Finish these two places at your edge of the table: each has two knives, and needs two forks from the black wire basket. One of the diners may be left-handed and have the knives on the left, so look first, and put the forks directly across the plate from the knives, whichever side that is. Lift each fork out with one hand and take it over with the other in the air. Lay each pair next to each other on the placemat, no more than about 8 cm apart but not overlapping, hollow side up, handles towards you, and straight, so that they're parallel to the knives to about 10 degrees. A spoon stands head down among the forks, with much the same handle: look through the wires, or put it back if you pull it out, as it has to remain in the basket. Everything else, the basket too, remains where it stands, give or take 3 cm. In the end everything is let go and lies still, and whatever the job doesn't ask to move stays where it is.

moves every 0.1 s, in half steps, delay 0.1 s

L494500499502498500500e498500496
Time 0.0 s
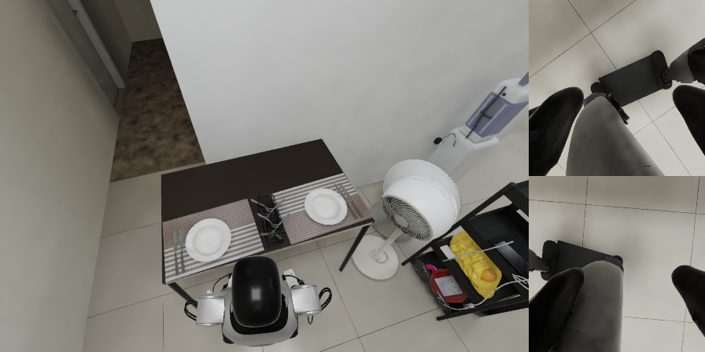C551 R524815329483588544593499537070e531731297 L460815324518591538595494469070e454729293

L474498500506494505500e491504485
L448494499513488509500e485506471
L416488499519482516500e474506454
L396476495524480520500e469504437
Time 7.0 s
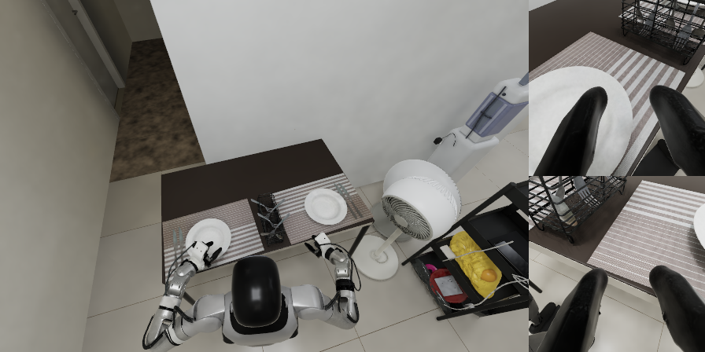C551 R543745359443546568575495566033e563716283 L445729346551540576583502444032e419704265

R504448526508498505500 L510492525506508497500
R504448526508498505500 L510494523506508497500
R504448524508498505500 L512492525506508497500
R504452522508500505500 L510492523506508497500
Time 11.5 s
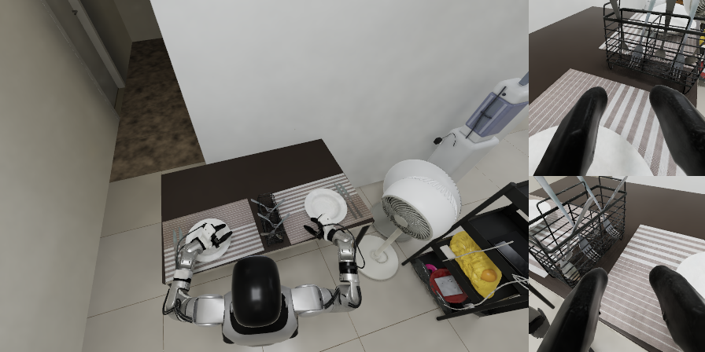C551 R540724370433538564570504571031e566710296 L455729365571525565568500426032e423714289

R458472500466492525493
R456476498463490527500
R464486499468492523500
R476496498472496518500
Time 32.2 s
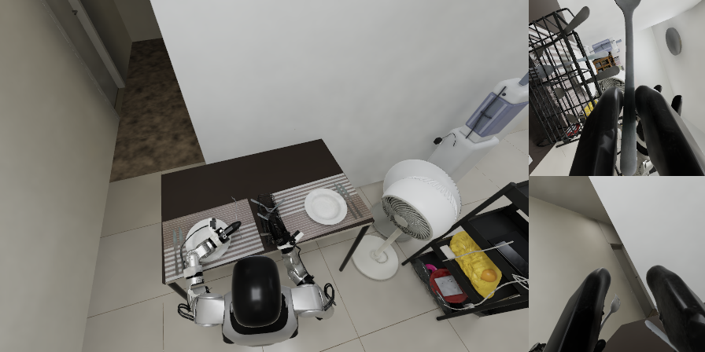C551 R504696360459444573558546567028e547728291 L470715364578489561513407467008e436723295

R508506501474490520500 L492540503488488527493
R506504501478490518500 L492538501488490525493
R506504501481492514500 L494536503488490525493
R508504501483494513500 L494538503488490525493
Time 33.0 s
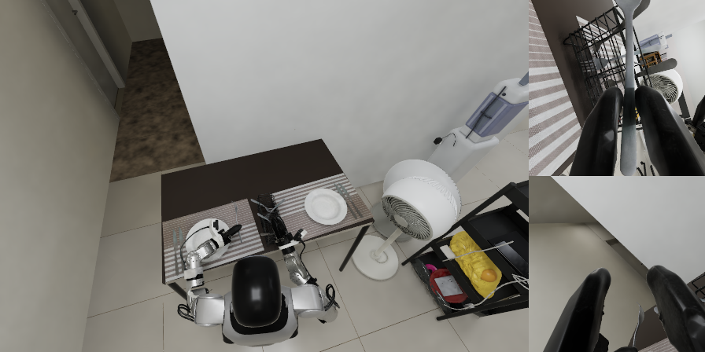C551 R506697361462455581541570558028e549727289 L469726366571520568543412481008e436723294

R504502498496500504500 L496538502486490527493
L494540503486490527493
L496538504486490527493
L496536504488490527493
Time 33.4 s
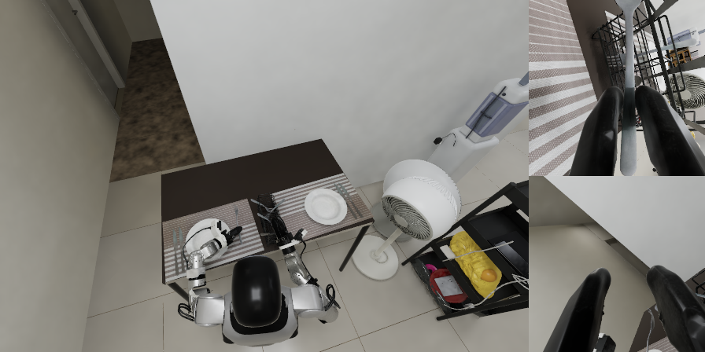C551 R506697362462457582538573556028e550726289 L468733366562536570558419490008e437724294

L496534504487490529493
L495534506485490529493
L495534506485490531493
L494538503483490531493
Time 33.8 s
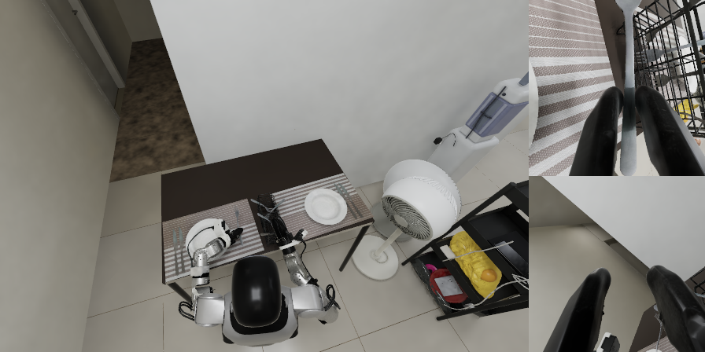C551 R507698361463457582538574556028e550726288 L467739367549553569573431501008e439724296

L494540503483488533493
L494538503483488535493
L492540503481488536493
L494528499486492525493
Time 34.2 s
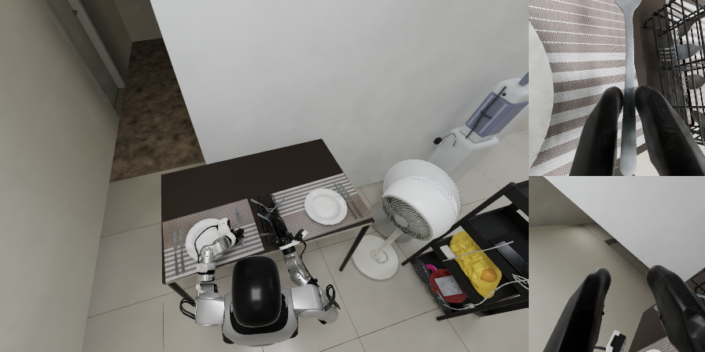C551 R507698361462457582538573556028e550726288 L467745368534568566584447511008e443724299

L494528499486492523493
L492528499484492527493
L494524501486494525493
L492526499486494525493
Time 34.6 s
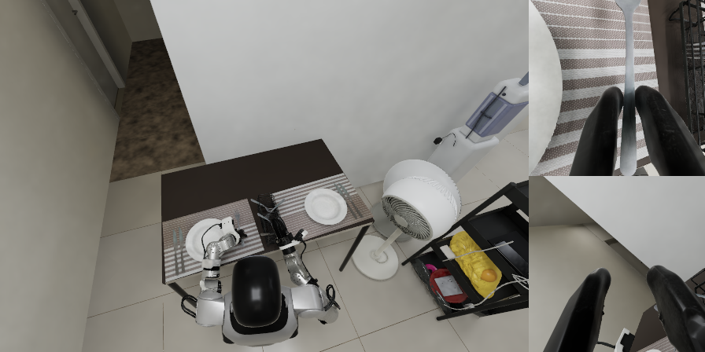C551 R507698361462457582538573556028e550726288 L466749369520577561590462518008e446723303

L494528499484492527493
L496526500484492527493
L494524499486492527493
L490524497486494527493
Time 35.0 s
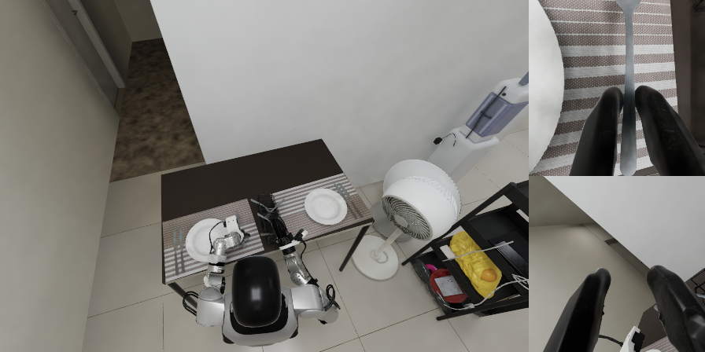C551 R507698361462457582538573556028e550726288 L466752369508583555594475524008e449722306

L492520499486494525493
L494516499488496521493
L494514497490496517493
L494514497493496513493
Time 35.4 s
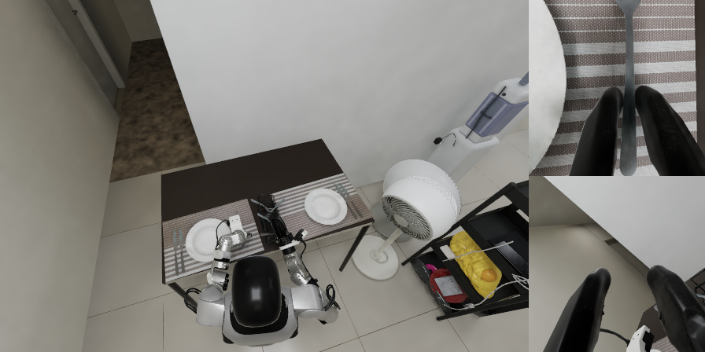C551 R507698361462457582538573556028e550726288 L465755369494587548596491528008e452721309

L496514500495498512493
L498512500495498512493
L498508500497498508493
L498506500497498506493
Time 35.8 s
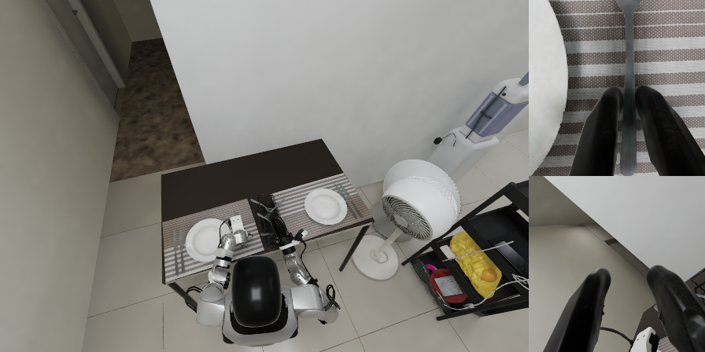C551 R507698361462457582538573556028e550726288 L464757369488588545596497530008e453720310

L500506500
L500508500
L500508500
L500508500
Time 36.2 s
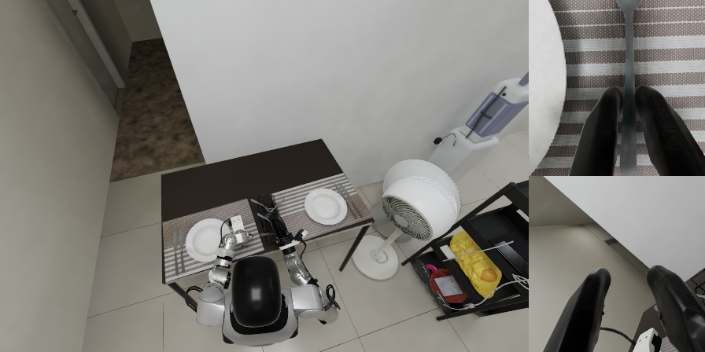C551 R507698361462457582538573556028e550726288 L464758369487589545595499530008e453720311

L500510500
L500508498500500502506
L500506498
L498504498500500502514
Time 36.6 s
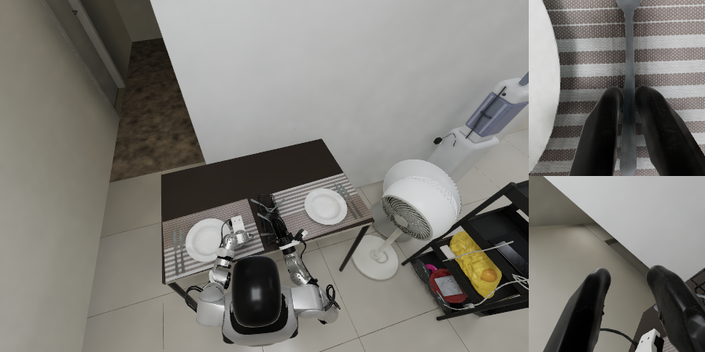C551 R507698361462457582538573556028e550726288 L465759370487588545595498530008e453720311

L498504496500500502514
L498500496500500502509
L498498496
L500494498
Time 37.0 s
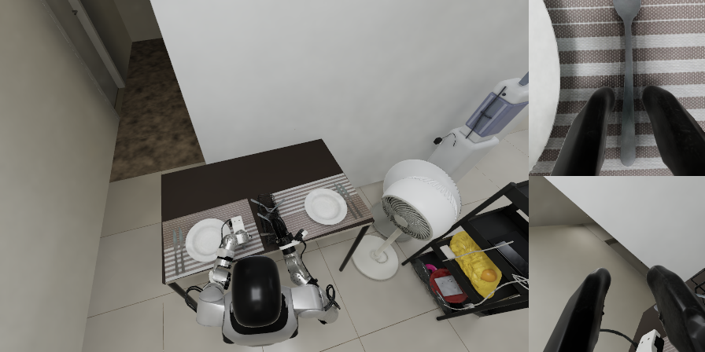C551 R507698361462457582538573556028e550726288 L465759369487588545595498530021e453720310

L500496498
hold
hold
hold
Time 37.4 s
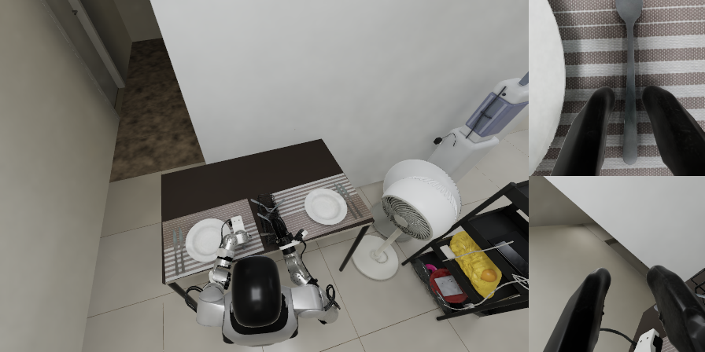C551 R507698361462457582538573556028e550726288 L464758369486588545595500530021e453720310

L504488498502500500500
L502476498506500503500
L502468496508500503500
L502466496508500503500
L502466496508500501500
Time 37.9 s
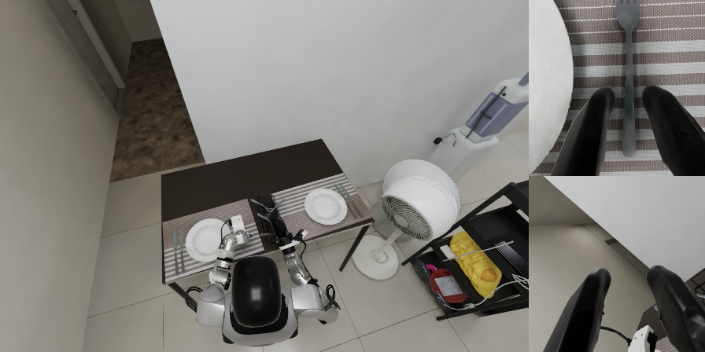C551 R507698361462457582538573556028e550726288 L464754369484586548595500530021e454721310

L502466496508500501500
L503466494508500503500
L503472494506502503500
L500472496508502503500
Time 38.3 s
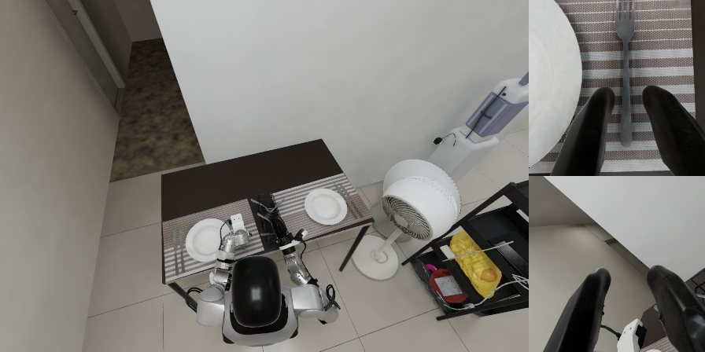C551 R507698361462457582538573556028e550726288 L465748369483584552595500530021e455721309

L500472496510504501500e515506493
L503468494510504501500e517506491
L500466496512504503500
L494466495512504505500
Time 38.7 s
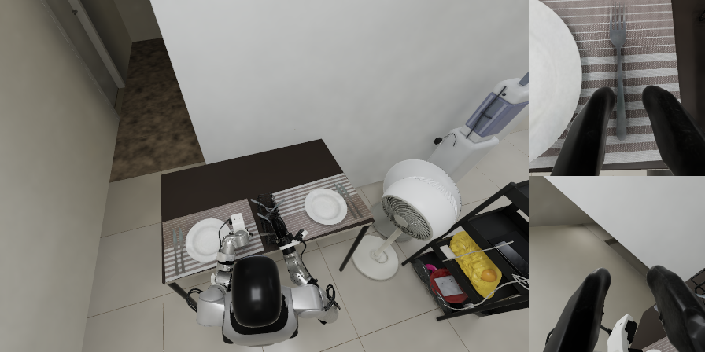C551 R507698361462457582538573556028e550726288 L466744368486581557596498528021e457722308

L503468494512506503500
L503474494508506501500
L504480498510518499500
L504482500512530495500
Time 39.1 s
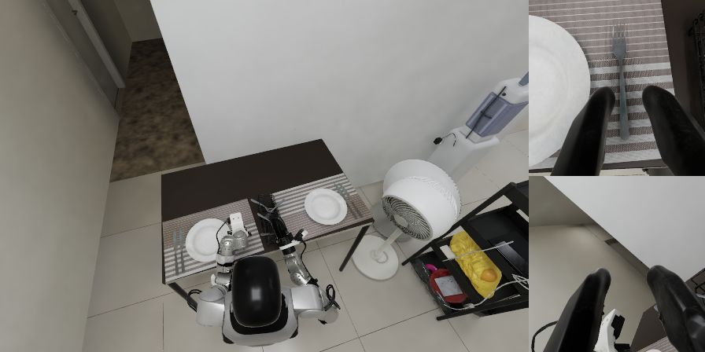C551 R507698361462457582538573556028e550726288 L465737368486576564597498524021e457722308

L504480502514538495505
L512476501515544493505e428490498
L516476501513546493500e422482499
L522476500513548493500
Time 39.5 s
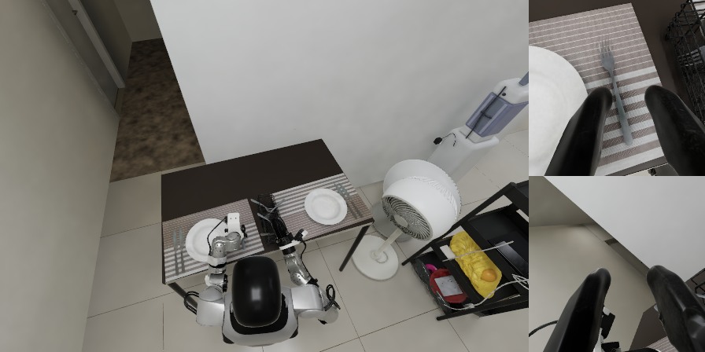C551 R507698361462457582538573556028e550726288 L465733369502570572600495503025e450721307

L530474503513546491500
L522470506515544493500
L515470507514542495505e438460501
L515470507512540497505e438456501
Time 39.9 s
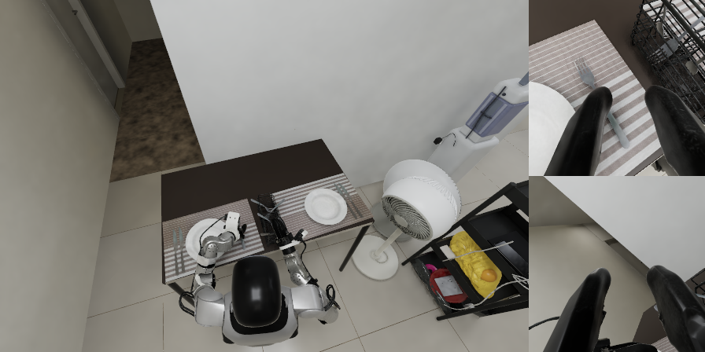C551 R507698361462457582538573556028e550726288 L469728369526564573596491474026e439717307

L521470510512540495505
L523470510512540495500
L515472511512536497500
L511472513512534497500
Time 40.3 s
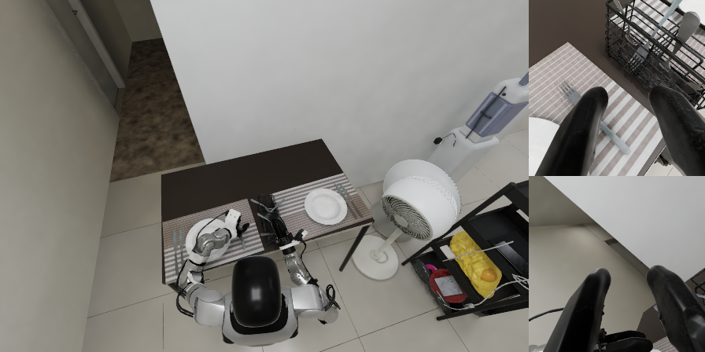C551 R507698361462457582538573556028e550726288 L473724370546558567586491449031e430710307

L503480512508522497500
L503482512508520499500
L505478512508522499500
L499478516510518501500
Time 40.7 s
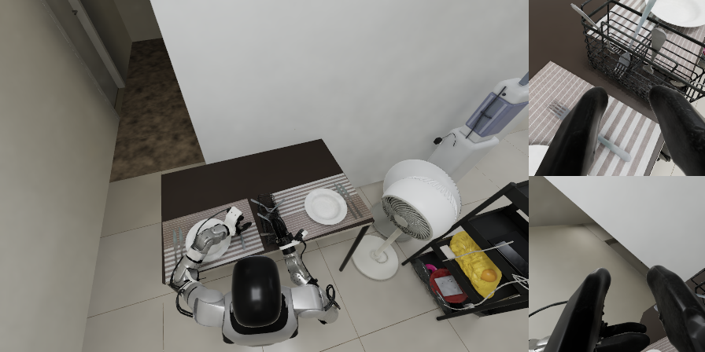C551 R507698361462457582538573556028e550726288 L476720370559554560575492434031e427705308

L499482514508518499500
L499482514508520499500
L497480516508518499500
L497482516508516501500
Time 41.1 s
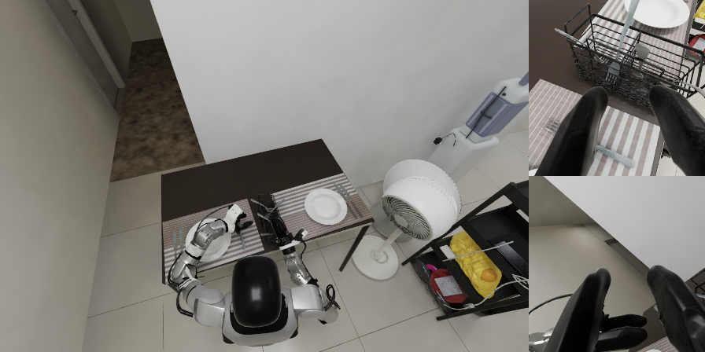C551 R507698361462457582538573556028e550726288 L479718371568552552564494423031e426702310

L499484514508516501500
L497484514508516499500
L495484514508514499500
L495484514506514499500
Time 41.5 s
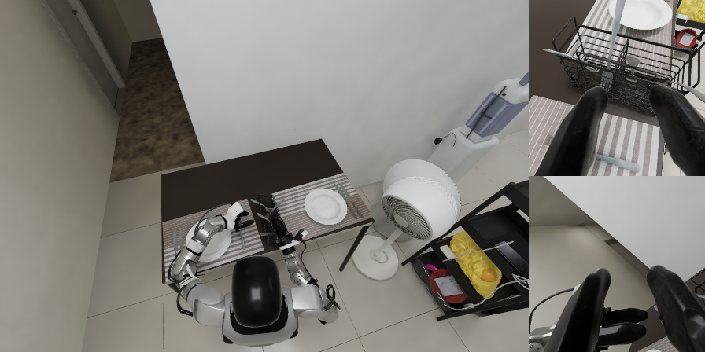C551 R507698361462457582538573556028e550726288 L480717371574550545554495416031e427699312

L497484514506512501500
L495488514506506501500
L497490512506508499500
L497488512506510499500
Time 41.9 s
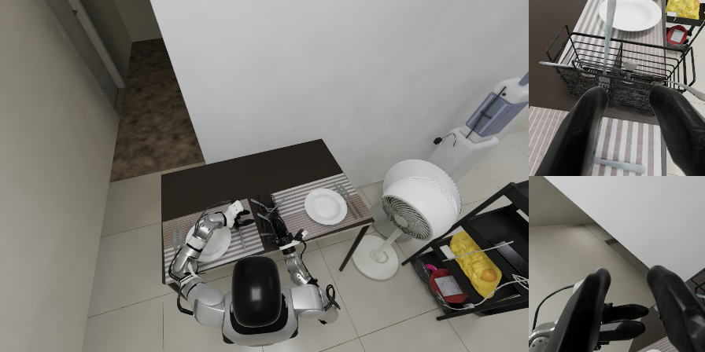C551 R507698361462457582538573556028e550726288 L481716372578550539546497411031e428698314

L499486512506512499500
L495488512504506500500
L495488512504506498500
L497488512504510498500
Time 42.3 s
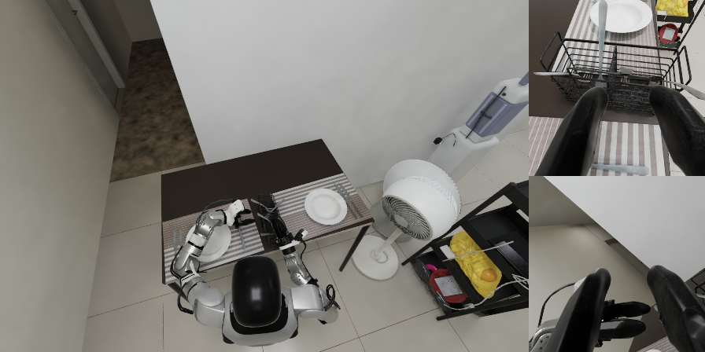C551 R507698361462457582538573556028e550726288 L482715372581549532538498408031e429697315

L499488512506510499500
L497490512506510499500
L497490510506510499500
L499490512504512498500
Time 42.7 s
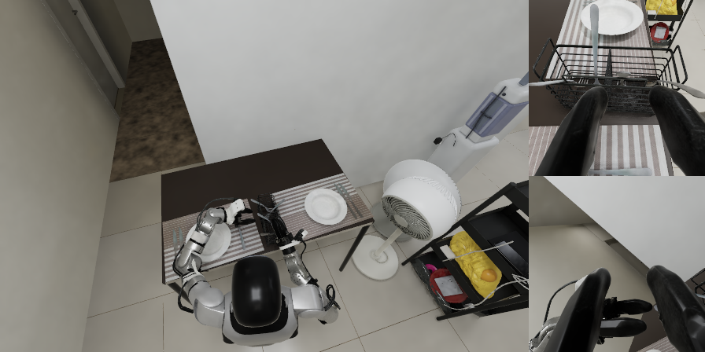C551 R507698361462457582538573556028e550726288 L484715372584548526530499405031e431696317

L499492510504510500500
L497494510504508500500
L495494510504508500500
L495492510504506498500
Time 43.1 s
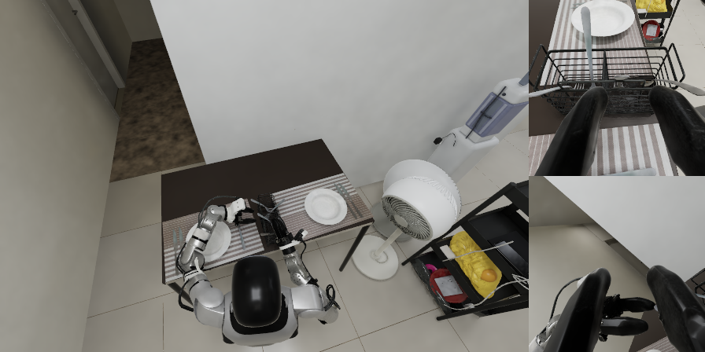C551 R507698361462457582538573556028e550726288 L485715372585548520523499403031e433696319

L493490509
L493490509
L495490510
L495490510
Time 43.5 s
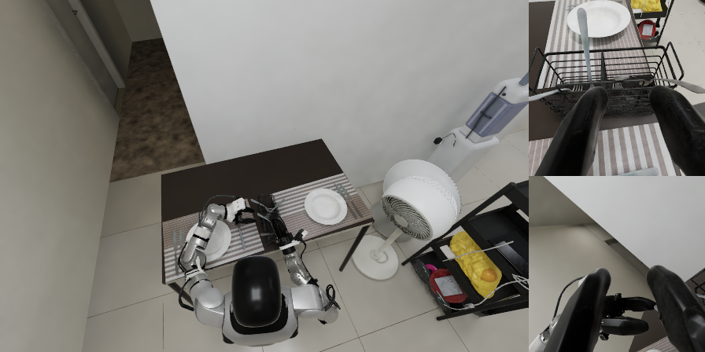C551 R507698361462457582538573556028e550726288 L485716373586548517519500402031e434695320

L495490508
L495490506
L495492506
L496494504
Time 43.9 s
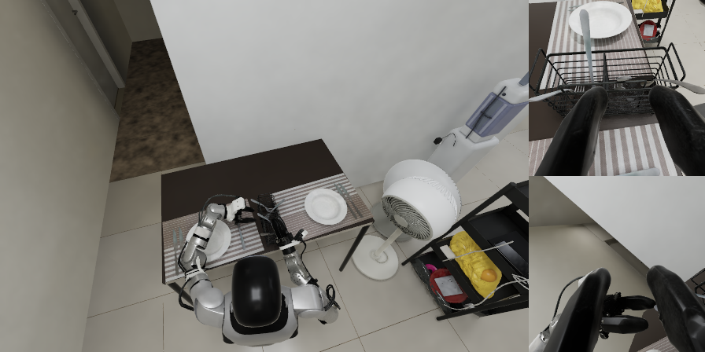C551 R507698361462457582538573556028e550726288 L485715373586548518520500402031e435695320

L496496504
hold
hold
hold
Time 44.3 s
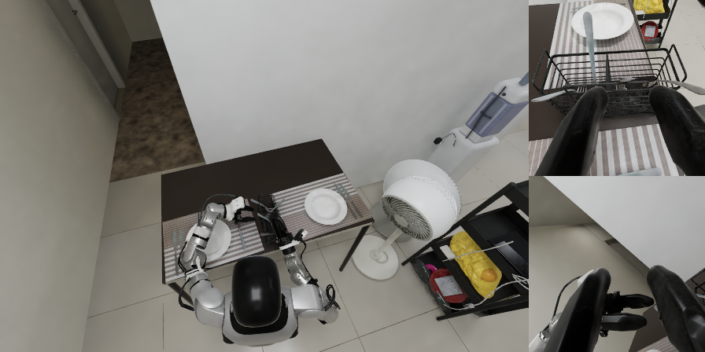C551 R507698361462457582538573556028e550726288 L484714374586547518520501402031e434695320

hold
L504504500
L506506501
L516512503
L526518504
L530522505
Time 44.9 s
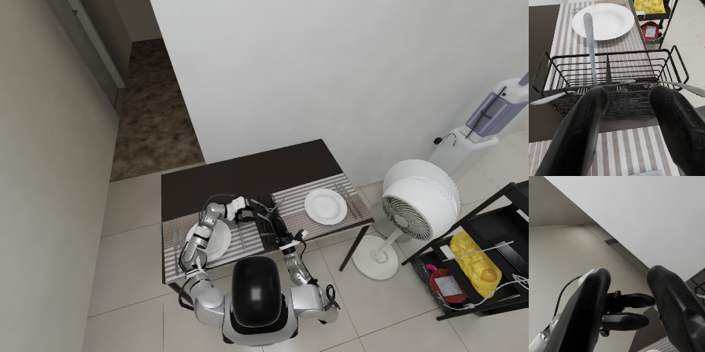C551 R507698361462457582538573556028e550726288 L485715374586547519520501402031e435695320

L530522505
L530524505500498500500
L522520504
L516514501
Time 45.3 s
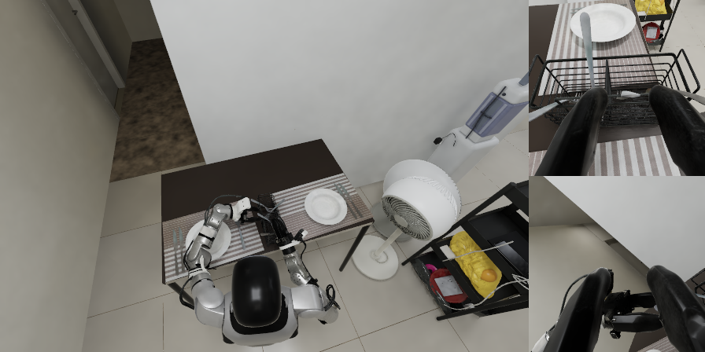C551 R507698361462457582538573556028e550726288 L491718375586546519521502402031e438697322

L510514499
L508512497498502502476
L506510497498502502476
L504510496498502502487
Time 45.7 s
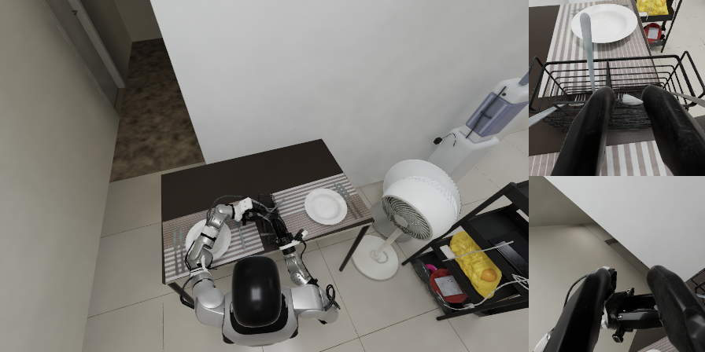C551 R507698361462457582538573556028e550726288 L492718376586546520522502402017e439697322

L504508496498502502495
L504508496498502502495
L504508496498502502495
L504506496498500502487
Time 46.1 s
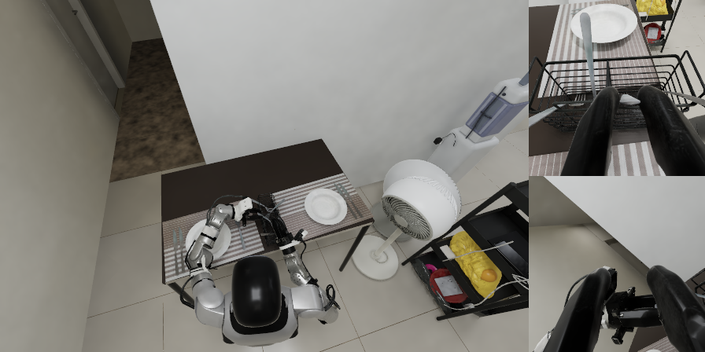C551 R507698361462457582538573556028e550726288 L492719376586546520521502402013e440697322

L502504496
L503492494
L496482496
L495458493
